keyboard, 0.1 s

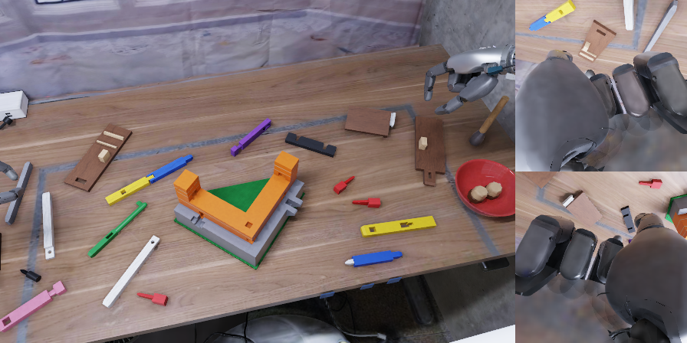R 365 616 588, -34 93 -13, 19 -7 -98, 29, tips -31 -138 248, -31 -178 250, -8 -135 151, 11 -139 143, 32 -146 135. L -477 679 431, 57 74 35, -61 10 79, 29, tips -22 148 240, -21 185 240, 0 141 147, 18 145 139, 35 150 128. Camera 883, 0 83 56, 100 0 0

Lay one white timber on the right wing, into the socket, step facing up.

L> d1 f8 s1 i1 q4 l1
